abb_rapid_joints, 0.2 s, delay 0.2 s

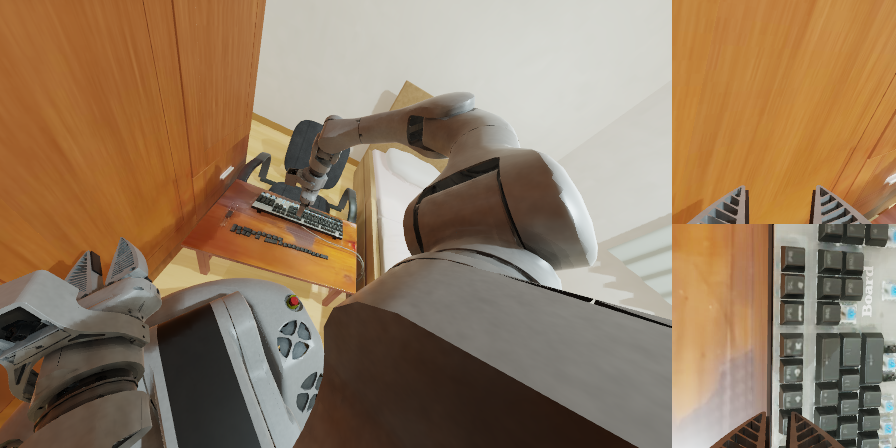R joints 65 -61 -148 -94 65 -47 23, 472 -446 99, 8 -7 -99, 73 -67 11, 10. L joints 122 -3 40 -155 15 14 18, 341 67 286, 93 -2 -36, 10 -95 30, 35. Base. Head -43 54. Camera 43 -22 687, 37 -64 -67, -56 -73 39
T_ROB_R: MoveAbsJ [64.5,-61.0,-147.8,-94.4,64.6,-47.4,22.5], vmax, fine, tool0;
T_ROB_R: g_MoveTo 10.3;
T_ROB_L: MoveAbsJ [121.9,-2.6,39.8,-155.0,14.9,13.9,18.3], vmax, fine, tool0;
T_ROB_L: g_MoveTo 35.0;
Set_base [0.0,0.0,0.0];
Set_head [-43.3,54.5];

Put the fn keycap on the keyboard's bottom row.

T_ROB_R: MoveAbsJ [64.5,-63.4,-143.5,-109.7,77.7,-56.0,2.9], vmax, fine, tool0;
T_ROB_R: g_MoveTo 0.4;
T_ROB_L: g_MoveTo 35.9;
Set_head [-43.3,54.3];
